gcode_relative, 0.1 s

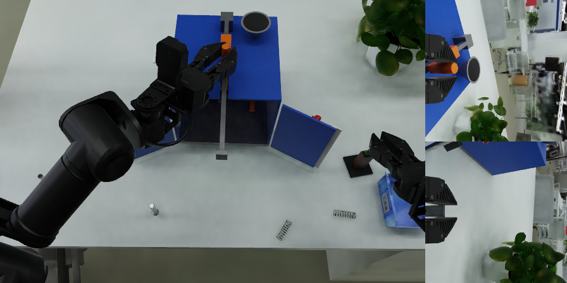R 540 -365 147, 87 17 -46, 19 -98 0, 19. L 671 -10 294, 82 -50 -27, -52 -85 -1, 21. Camera 159 4 871, 46 2 -89, 1 -100 -1

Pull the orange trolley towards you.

T1 G91 G1 X0.5 Y-0.2 Z3.4 A0.0 B0.0 C0.0 S12.9
T2 G91 G1 X0.1 Y0.1 Z-0.4 A-0.2 B-0.1 C-0.1 S0.0
